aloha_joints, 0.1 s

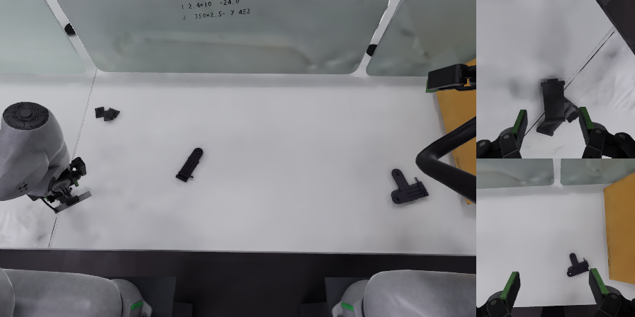R joints -4 -62 -8 -160 -3 126 -5, 351 -365 404, 48 1 -88, -1 -100 -1, 90. L joints -3 -1 33 -164 58 160 116, 292 480 49, -6 29 -96, -64 72 26, 71. Camera 3 2 849, 43 1 -90, 0 -100 -1
[-0.052, -0.013, 0.575, -2.869, 1.004, 2.797, 2.029, 0.78, -0.066, -1.084, -0.132, -2.788, -0.047, 2.203, -0.090, 0.99]

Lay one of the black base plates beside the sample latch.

[-0.005, 0.017, 0.625, -2.890, 1.169, 2.927, 1.954, 0.76, -0.066, -1.084, -0.132, -2.788, -0.047, 2.203, -0.090, 0.99]
